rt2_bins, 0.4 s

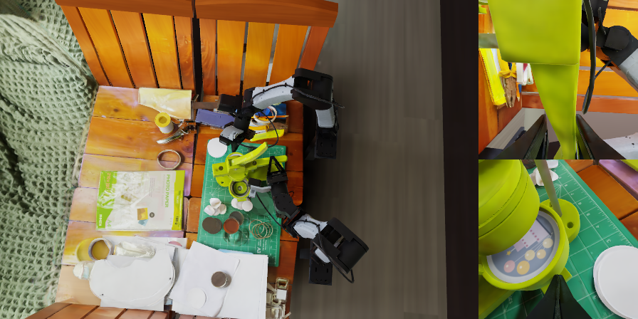R 345 -117 56, 18 76 -63, 90 -39 -21, 0. L 209 -64 151, 27 -96 -10, 6 -8 99, 24. Camera 298 251 1531, 2 -22 -98, -100 -9 0

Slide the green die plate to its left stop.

0 126 137 128 129 127 134 255 128 128 128 128 128 128 207
